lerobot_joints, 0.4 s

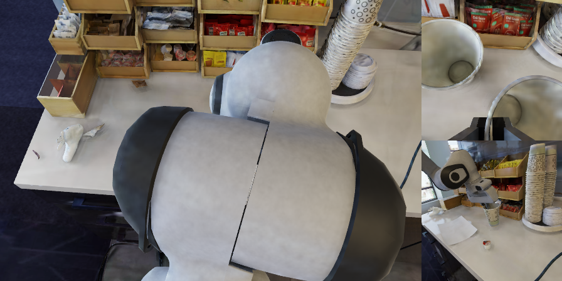R joints -7 1 -7 -143 -9 160 39, 512 -117 131, 27 -12 -95, 0 -99 13, 2. Camera -6 4 804, 49 5 -87, 9 -100 0
{"j1.pos": -6.5, "j2.pos": 0.9, "j3.pos": -6.5, "j4.pos": -142.9, "j5.pos": -9.3, "j6.pos": 160.4, "j7.pos": 39.2, "grip.pos": 3}

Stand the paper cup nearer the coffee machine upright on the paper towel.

{"j1.pos": -6.4, "j2.pos": -0.9, "j3.pos": -6.4, "j4.pos": -143.6, "j5.pos": -8.6, "j6.pos": 158.3, "j7.pos": 38.7, "grip.pos": 5}
